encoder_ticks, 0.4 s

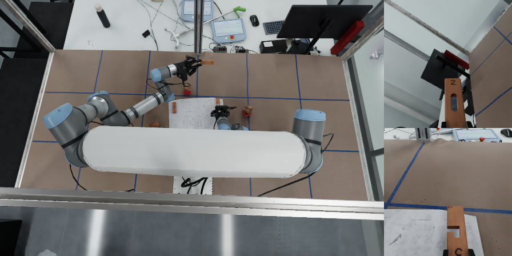R joints 16 -69 96 -61 54 72, 472 -173 55, 74 4 -68, 6 -100 1, 27. L joints -46 -143 -57 -191 -102 31, 674 -21 344, 45 -87 -20, -53 -8 -85, 27. Camera -181 -4 1635, 30 1 -95, 3 -100 -1
2227,1262,3135,1357,2662,2866,27,1529,423,1404,-127,893,2400,27

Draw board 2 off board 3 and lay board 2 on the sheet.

2227,1262,3135,1357,2662,2866,0,1632,469,1305,140,1041,2050,0
